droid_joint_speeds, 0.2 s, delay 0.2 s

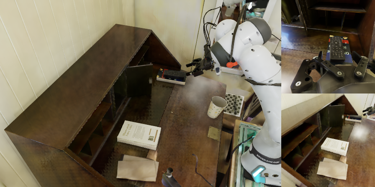R joints -12 44 -56 -119 108 94 42, 452 -455 88, 86 18 -48, 22 -98 2, 88. Camera 315 693 901, 27 -69 -67, -93 -37 0

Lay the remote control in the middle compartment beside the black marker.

[0.00, 0.01, 0.00, 0.01, 0.00, -0.01, -0.01, 0.00]
